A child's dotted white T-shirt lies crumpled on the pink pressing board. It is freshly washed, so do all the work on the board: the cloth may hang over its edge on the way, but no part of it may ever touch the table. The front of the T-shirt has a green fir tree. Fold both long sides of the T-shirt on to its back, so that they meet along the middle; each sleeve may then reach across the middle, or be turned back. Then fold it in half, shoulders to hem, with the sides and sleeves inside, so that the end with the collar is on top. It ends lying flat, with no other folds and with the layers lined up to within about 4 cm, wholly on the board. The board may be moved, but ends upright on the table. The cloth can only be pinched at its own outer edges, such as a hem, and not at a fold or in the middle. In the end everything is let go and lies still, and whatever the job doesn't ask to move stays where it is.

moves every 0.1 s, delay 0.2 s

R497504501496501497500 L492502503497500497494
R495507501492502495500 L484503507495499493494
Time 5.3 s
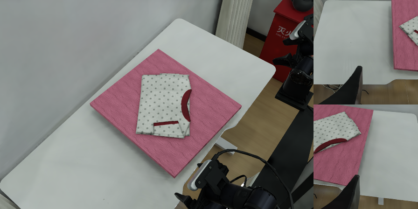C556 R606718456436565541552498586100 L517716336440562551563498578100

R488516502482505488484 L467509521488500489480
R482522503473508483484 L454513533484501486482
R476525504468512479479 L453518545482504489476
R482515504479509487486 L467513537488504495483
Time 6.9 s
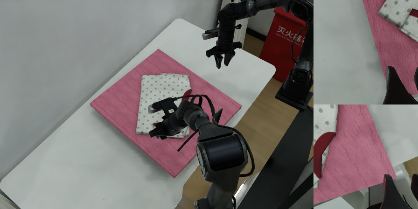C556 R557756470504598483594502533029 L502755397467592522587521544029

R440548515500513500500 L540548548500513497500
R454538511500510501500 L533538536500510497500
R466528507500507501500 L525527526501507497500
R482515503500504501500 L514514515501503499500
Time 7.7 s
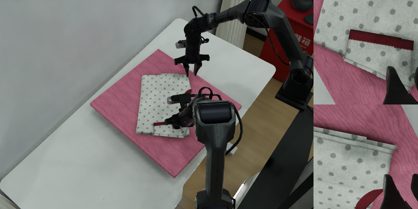C556 R534775477502598482599501517029 L516775414474593525594519527029

R497501499 L503501504
R498501499 L502501502
L501501501
hold
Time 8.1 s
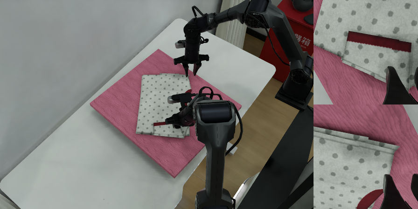C556 R533775476502598482599501516029 L517775415474593525594519527029

hold
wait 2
R498509498500501500500 L504504504500502499500
R496515497 L506506507
R496515497 L506506507
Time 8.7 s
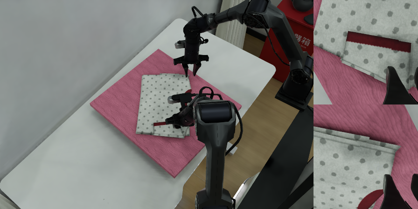C556 R533775476502598482599501516029 L517775415474593525594519527029

R497511498 L504509504
R498508500 L502511501
R498506500 L500512500
R499505500 L500510500
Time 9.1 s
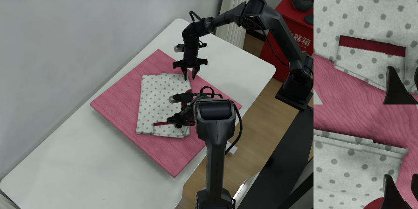C556 R532780475502598482599501515029 L518778417475593526595518526029

R500505500 L500509499
R500505500 L499509498
R500505500 L499510498
R500504500 L499509498
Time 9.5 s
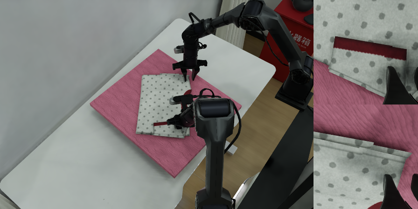C556 R532782475502598482599501515029 L519781417476593526595518526029

R501503500500500500471 L499506497500500500471
R501503500500500500471 L499503497500500500471
R501503500500500499486 L498503495499500500486
R502503500499499499489 L499503495498500500489
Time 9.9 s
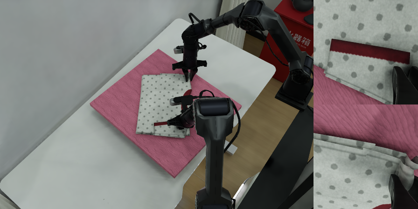C556 R531782475501598482599501514013 L519783418476593528595517525014

R502502499499499499489 L498502495498500500489
R502502500500499499489 L498502495499500500489
R502502500 L498502495
R502502500 L499502495
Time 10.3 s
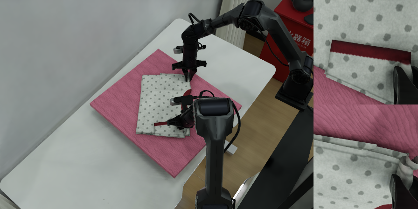C556 R531783475501598482599502514012 L519783418476593528595518524013

R502502500 L499502496
R502501500 L499502496
R502501499 L499501497
R502501499 L499501497
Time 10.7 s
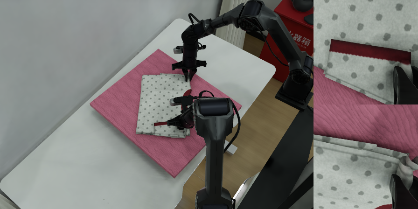C556 R531783475501598482599502514012 L519783418476593528595517525013

L499501498
L499501498
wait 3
R500490499499501500490 L498493501498499500490
R498480498498501500490 L497486502497499500490
R493463498495502500490 L493471501493500499490
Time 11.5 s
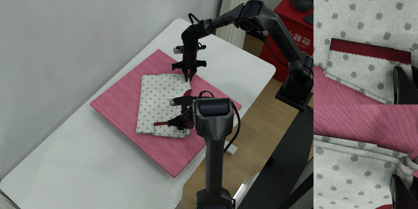C556 R531783475501598482599502514012 L519783418477593528596517525013

R487446500493504502490 L490457504492499498490
R477433502492506510490 L487445510493501497490
R472428504491508516490 L484439513493502497490
R469431505491509520490 L480440512493504497490
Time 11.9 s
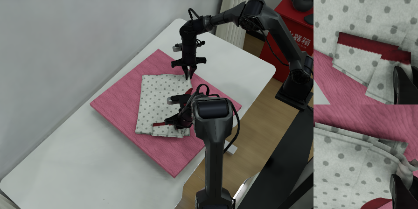C556 R529772474502597475599501513012 L515775415477596515595519524012

R467433505492508521490 L477441511493504497490
R472446504494506518490 L482451510495504497490
R478456503496505515490 L487461509498503498490
R487470503498503510490 L494473508
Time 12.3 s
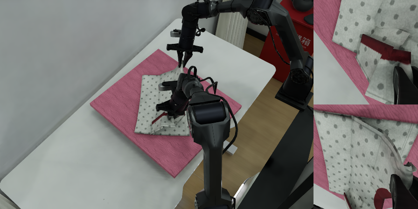C556 R520755474482592466598520503012 L508760416480598503596519519012

R492479504500502506490 L498481509503502499490
R494483504501501505490 L500484510504501500490
R495484504501501504490 L501485511505501500490
R495484504501501504490 L501485511505501500490
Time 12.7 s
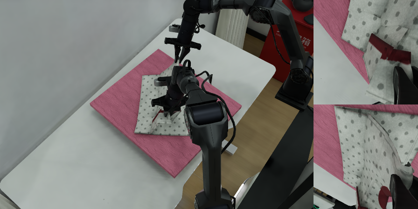C556 R518752474477590464597525501012 L506757415482598500597518518012

R495484504501501504490 L501485512505501500490
R496487504501501504490 L501487510504501500490
R497491502 L501492506
R499496501 L501497503
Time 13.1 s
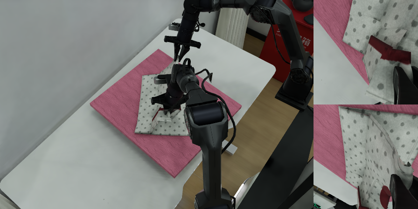C556 R517749475474590465596527500012 L506754418482598503597517518012

hold
hold
hold
hold
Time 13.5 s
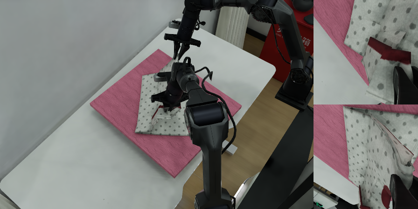C556 R517747475473590465596528500012 L506754418482598504597517518012

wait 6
R501495500500502500490 L496494501500502501490
R501489500500504501490 L492487502500504502490
R502473500500509502490 L481471506499510509490
R502460500500514503490 L471457508499514515490
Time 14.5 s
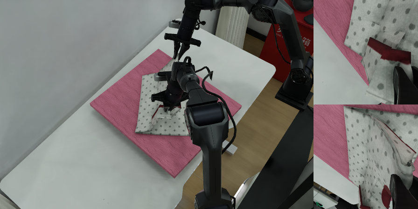C556 R517747475473590465596529500012 L506753419482598504597517516012

R502451500500518504490 L462446510499517522490
R502447500500520504490 L458441511500519526490
R502448500500520504490 L459441513501519526490
R501450500501519504490 L461442515501519524490
